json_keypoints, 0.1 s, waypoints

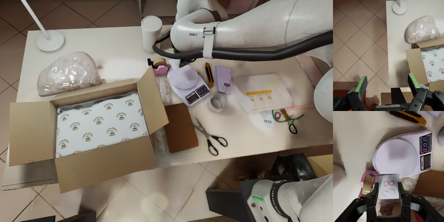R 612 -204 142, 0 1 -100, -95 -30 0, 48. L 352 542 412, 49 1 -87, 1 -100 0, 91. Camera 109 -14 809, 37 -13 -92, -16 -98 8
{"right": {"points": [611.9, -205.2, 262.3, 644.2, -193.9, 142.3, 579.0, -214.8, 142.4]}, "left": {"points": [293.9, 540.6, 516.6, 352.8, 486.2, 411.6, 351.9, 596.8, 412.0]}}

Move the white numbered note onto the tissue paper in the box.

{"right": {"points": [604.3, -194.4, 343.2, 615.1, -188.3, 223.0, 588.6, -198.7, 223.5]}}
